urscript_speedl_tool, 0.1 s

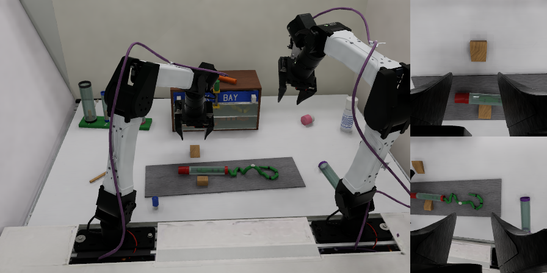R 244 576 1080, -18 83 53, 98 19 5, 53. L -36 736 1128, -5 88 47, 100 3 7, 68. Camera 822, 0 55 84, 100 0 0

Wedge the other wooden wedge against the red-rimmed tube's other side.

speedl(in_tool([0.000, 0.000, 0.000, 0.00, 0.00, 0.00]), a=5) # right
rq_move(110) # right
speedl(in_tool([0.000, 0.000, 0.000, 0.00, 0.00, 0.00]), a=5) # left
rq_move(73) # left
